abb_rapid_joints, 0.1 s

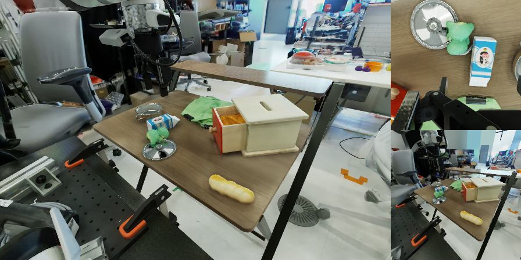R joints 3 18 10 -128 -10 146 27, 533 117 136, 0 -3 -100, 12 99 -3, 88. Camera 232 -346 338, 59 61 -53, 69 -72 -5
MoveAbsJ [2.8,18.2,9.5,-127.9,-10.3,146.0,27.3], vmax, fine, tool0;
g_MoveTo 88.0;

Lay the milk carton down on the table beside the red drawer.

MoveAbsJ [3.5,22.6,8.9,-124.5,-11.1,147.3,29.5], vmax, fine, tool0;
